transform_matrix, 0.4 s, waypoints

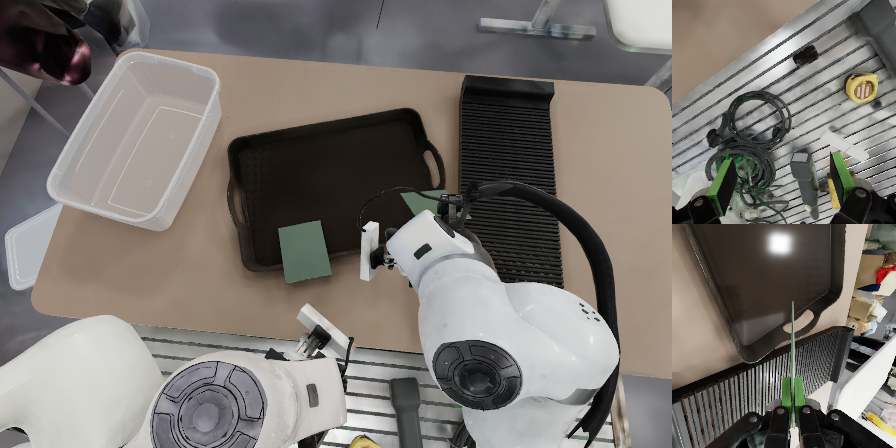R 427 -137 276, 71 -6 -70, 70 11 70, 2. L 138 78 253, 0 0 -100, -44 -90 0, 84. Camera 162 -2 889, 36 4 -93, 11 -99 -1
right matrix: -0.035 0.703 0.710 0.427 0.992 0.111 -0.061 -0.137 -0.122 0.702 -0.702 0.276; gripper: 0.002
left matrix: 0.898 -0.439 -0.001 0.138 -0.439 -0.898 -0.003 0.078 0.000 0.003 -1.000 0.253; gripper: 0.084

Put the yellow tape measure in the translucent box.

right matrix: -0.004 0.965 0.262 0.454 0.980 0.057 -0.192 -0.203 -0.200 0.256 -0.946 0.296; gripper: 0.000
left matrix: 0.890 -0.456 0.003 0.074 -0.456 -0.890 0.001 -0.026 0.002 -0.003 -1.000 0.222
